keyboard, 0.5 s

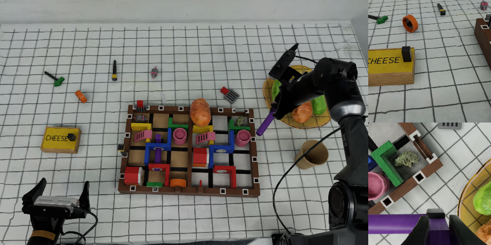R 264 675 374, -18 95 24, 61 -9 79, 15. L -290 733 160, 4 37 93, 100 5 -7, 102. Camera 866, 2 91 42, 100 -2 0

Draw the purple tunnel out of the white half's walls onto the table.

R> d89 r17 s62 e32 x15
